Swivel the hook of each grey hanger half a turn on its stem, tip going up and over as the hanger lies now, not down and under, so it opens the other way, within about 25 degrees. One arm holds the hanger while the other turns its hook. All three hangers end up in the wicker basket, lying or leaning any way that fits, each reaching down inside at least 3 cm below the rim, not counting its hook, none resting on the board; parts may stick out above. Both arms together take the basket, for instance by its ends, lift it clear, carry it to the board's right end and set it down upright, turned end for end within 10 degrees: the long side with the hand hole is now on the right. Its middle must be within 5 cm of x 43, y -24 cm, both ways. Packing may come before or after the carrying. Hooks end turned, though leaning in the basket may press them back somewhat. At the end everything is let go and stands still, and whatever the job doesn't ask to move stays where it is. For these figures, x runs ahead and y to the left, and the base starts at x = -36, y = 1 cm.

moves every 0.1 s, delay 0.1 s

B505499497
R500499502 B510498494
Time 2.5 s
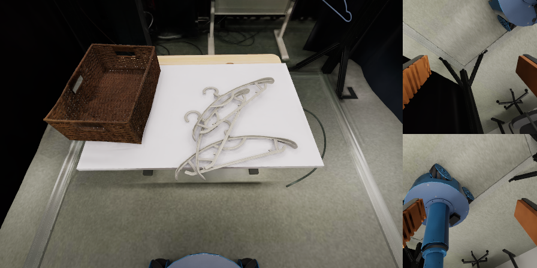C559 R623580249499596472574482435068 L380581247502595469574477437068 E500559

R500499502 B515497492
B518496491
B518496490
B518496489
B518496489
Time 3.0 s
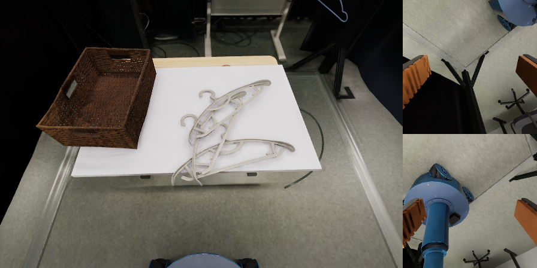C559 R623581253499596472574482435068 L380582251502595469574478437068 E500559

B518496489
B519496489
B519496489
B519496489
B518496490
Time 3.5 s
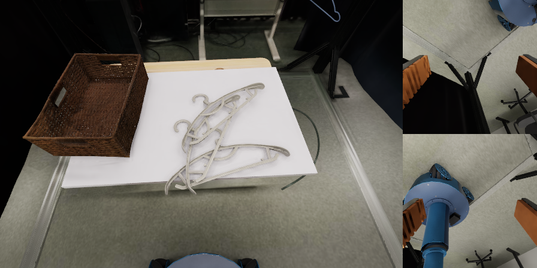C558 R623581253499596472574482435068 L380582252502595469574477436068 E500559

B518496490
B518496490
B518496489
B519496489
B519496489
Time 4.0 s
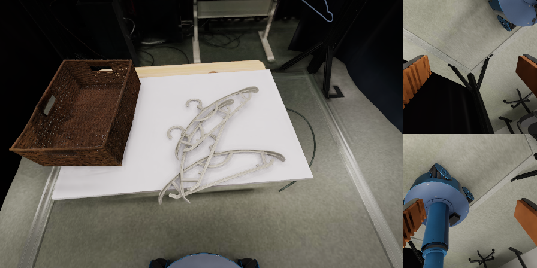C559 R619583254499596472574482435068 L376584253502595469574477436068 E500559

B519496489
B518496490
B518496490
B518496489
B518496489
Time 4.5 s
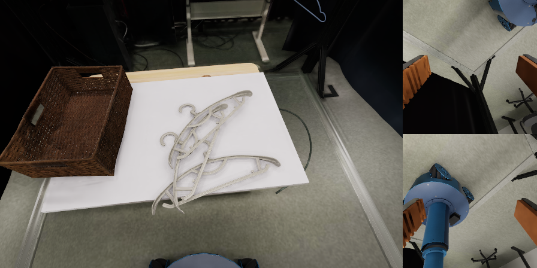C560 R622579250499596472574482435068 L379580249502595469574477436068 E500559

B519496489
B519496489
B519496489
B519496490
B518496490
